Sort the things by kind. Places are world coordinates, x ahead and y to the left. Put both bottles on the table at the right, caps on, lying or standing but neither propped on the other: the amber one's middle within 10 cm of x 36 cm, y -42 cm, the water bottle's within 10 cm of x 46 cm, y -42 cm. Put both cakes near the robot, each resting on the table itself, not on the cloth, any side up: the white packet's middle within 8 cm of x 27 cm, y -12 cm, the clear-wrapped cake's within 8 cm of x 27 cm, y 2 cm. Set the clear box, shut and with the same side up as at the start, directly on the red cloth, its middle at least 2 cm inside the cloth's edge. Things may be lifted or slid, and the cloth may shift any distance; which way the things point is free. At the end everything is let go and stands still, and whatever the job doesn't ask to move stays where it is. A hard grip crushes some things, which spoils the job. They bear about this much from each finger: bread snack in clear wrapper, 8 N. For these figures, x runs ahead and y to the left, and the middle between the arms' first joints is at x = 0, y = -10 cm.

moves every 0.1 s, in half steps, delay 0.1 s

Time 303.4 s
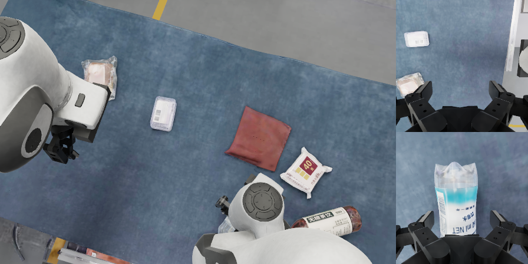C571 R526751272499600501580501440085e535592219 L442680308502600500474501404085e410597193

R493516519499498498460
R494510516499498498460
R494510514499498498460
R495510512499498498460
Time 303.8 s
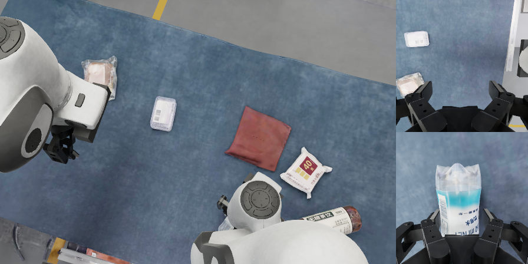C571 R525753273499600500580501440057e534593223 L442680308502600500474501404085e410597193

R498508507499498498460
R500490506498498499460
R500472506498498499460
R500452506498500499460
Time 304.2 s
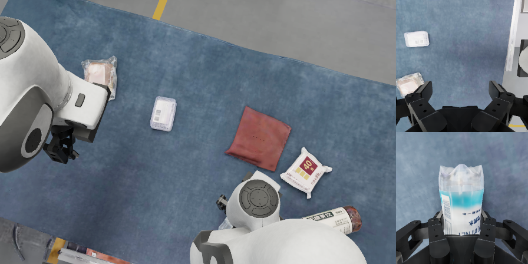C571 R525753274499600500581501441046e534593222 L442680308502600500474501404085e410597193

R499434504500502500460
R497418503
R496406499
R499422496
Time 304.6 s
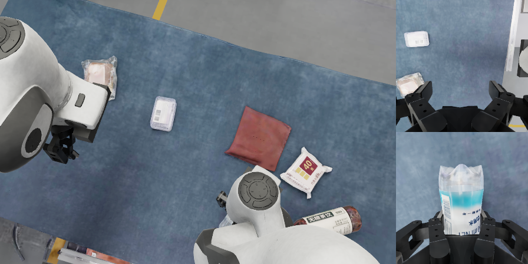C571 R525748275500600499581499442046e537591217 L442680308502600500474501404085e410597193

R502442493
R507464490
R510478485
R510486485
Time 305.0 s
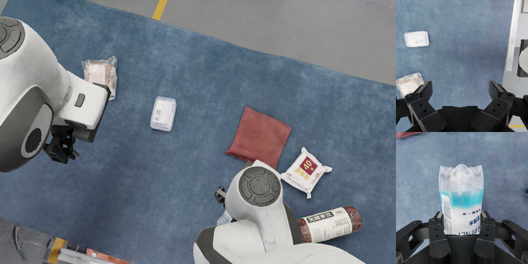C571 R523741276499600500581501442046e540589208 L442680308502600500474501404085e410597193

R509486489
R505486495
R502488499
R501492502
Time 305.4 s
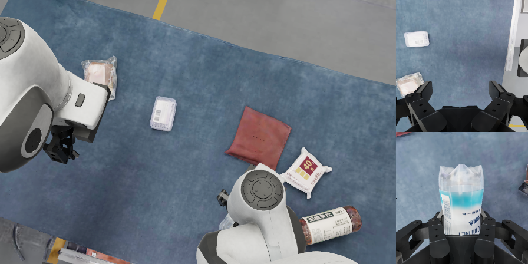C571 R525740274500600500581500441046e541589205 L442680308502600500474501404085e410597193

hold
hold
R501504502
R501506502
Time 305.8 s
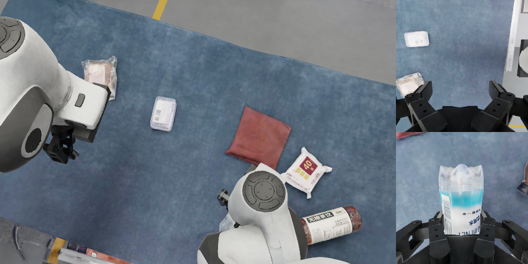C571 R525739274499600500581501441046e542589203 L442680308502600500474501404085e410597193

R501506502
R501506502
R501506502
R499506502
R499504502
R499502504
R498500507
R498500507
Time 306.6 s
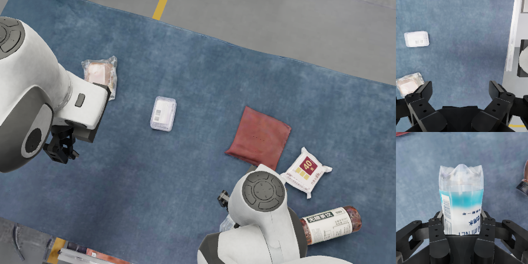C571 R525739274500600500581500441046e542589203 L442680308502600500474501404085e410597193

R498498507
R498498507
R497500505
hold
hold
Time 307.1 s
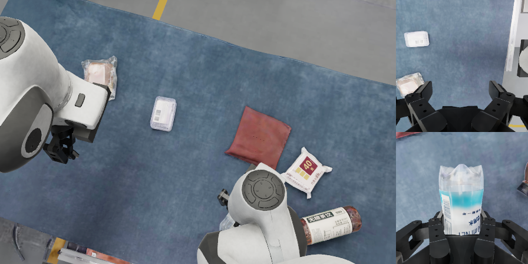C571 R525739275500600500581500441046e542589204 L442680308502600500474501404085e410597193

hold
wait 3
R517486508
R535472515
R557456524500496500490
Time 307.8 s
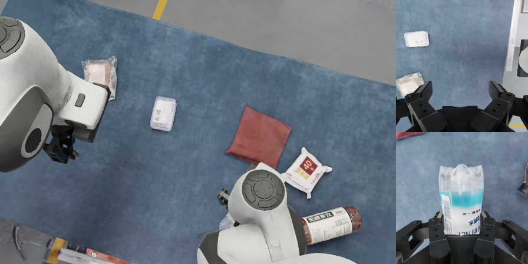C571 R525739275500600500580501441046e542589204 L442680308502600500474501404085e410597193

R576444526
R585436528
R587434527
R586438526498494501490
